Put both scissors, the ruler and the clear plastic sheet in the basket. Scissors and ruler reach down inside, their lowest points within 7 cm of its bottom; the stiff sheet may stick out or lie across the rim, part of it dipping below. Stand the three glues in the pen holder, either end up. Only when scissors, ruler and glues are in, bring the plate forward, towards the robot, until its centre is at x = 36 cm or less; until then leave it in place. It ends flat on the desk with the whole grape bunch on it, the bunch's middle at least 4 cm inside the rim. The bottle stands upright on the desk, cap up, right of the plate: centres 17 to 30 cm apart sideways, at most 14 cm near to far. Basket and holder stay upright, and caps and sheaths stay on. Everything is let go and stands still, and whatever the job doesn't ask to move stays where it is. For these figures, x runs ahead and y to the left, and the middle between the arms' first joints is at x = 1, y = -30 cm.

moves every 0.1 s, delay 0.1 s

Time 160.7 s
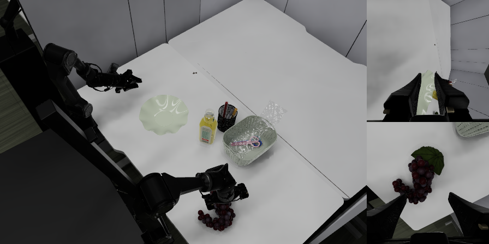C555 R541783356515599507595483526099 L450781499578552534552415509030

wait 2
R500514506500505502500
R501527512500510504500
R501525511499510504500
R499526508499507503500
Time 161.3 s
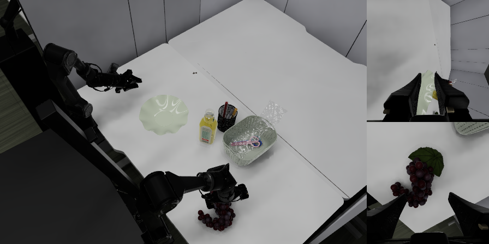C555 R541787357514599508597485520099 L450781499578552534552415509030

R499528505499504501500
R499522502
R499521501
R499521501
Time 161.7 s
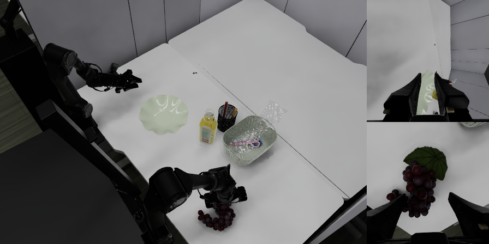C555 R541794359514599507598486515099 L450781499578552534552415509030

R499522501
R499516501
R499513500
R498513500
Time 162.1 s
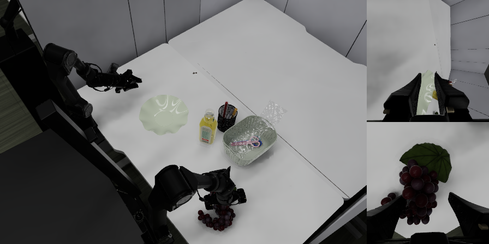C555 R541799359514599507598485514099 L450781499578552534552415509030

R498514500
R498514500
R498513500
R498513500
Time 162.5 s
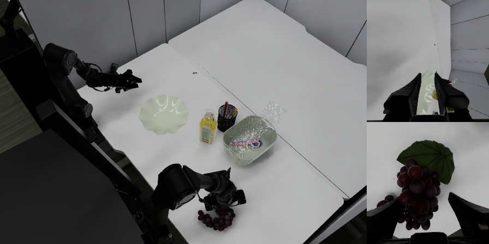C555 R541802359514599507598485514099 L450781499578552534552415509030

R497511500
R497508500
R498506500
R498505500
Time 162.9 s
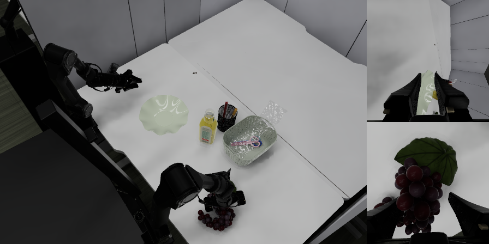C555 R541803359514599507598485514099 L450781499578552534552415509030

R497505500
R498503500499499501460
R499502500499500501460
R500501500500500501460
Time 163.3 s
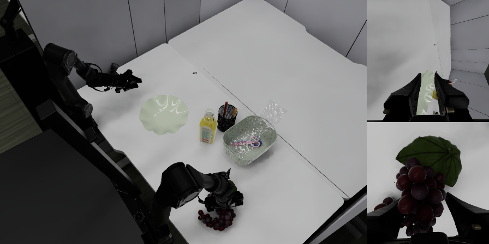C555 R540805359513599506598487515076 L450781499578552534552415509030

R502500501500500500460
R502499501500500500460
R502499501500500500460
R502499500500500500460
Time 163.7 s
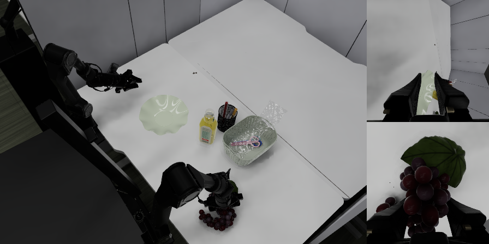C555 R540805359512599506598487515066 L450781499578552534552415509030

hold
hold
hold
hold
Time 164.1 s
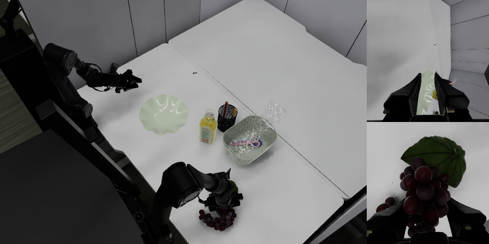C555 R540805359512599505598487515066 L450781499578552534552415509030

hold
R498480503500498500490
R495461504500497500490
R483456512499489501490
R470461519498482502490
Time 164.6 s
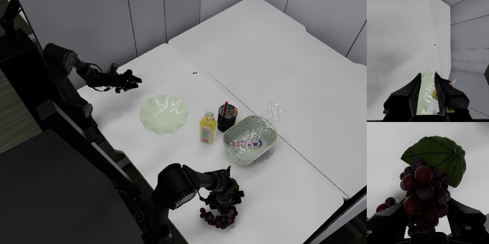C555 R541801359512599505598487517066 L450781499578552534552415509030

R462476524497477503490
R461486524497476503490
R462492524497476503490
R463493524498476502490
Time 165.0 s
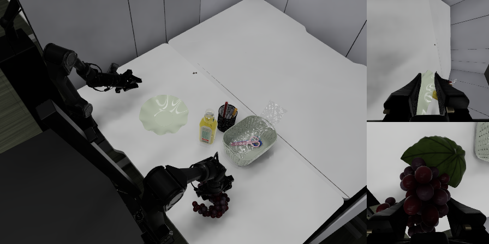C555 R530791368508600505590491542066 L450781499578552534552415509030

R464493523498476502490
R464493523498476501490
R464493523498476501490
R464493524498476501490
